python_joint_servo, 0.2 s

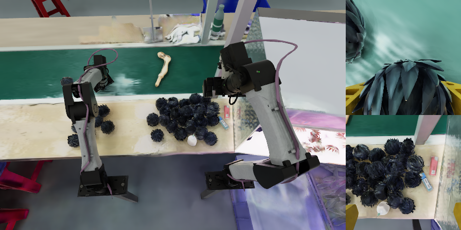R joints 16 77 97 -83 7 14, 273 -220 320, 49 1 -87, 0 -100 -1, 94. L joints 4 142 112 -36 -17 -32, 562 362 18, 38 32 -87, 63 -77 0, 62. Camera -129 -18 865, 49 -2 -87, -5 -100 0
right.servo_j([0.285, 1.341, 1.699, -1.440, 0.125, 0.252])
right.gripper.move(0.094)
left.servo_j([0.063, 2.470, 1.962, -0.633, -0.293, -0.558])
left.gripper.move(0.062)

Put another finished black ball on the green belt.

left.servo_j([0.058, 2.480, 1.979, -0.628, -0.314, -0.563])
left.gripper.move(0.084)
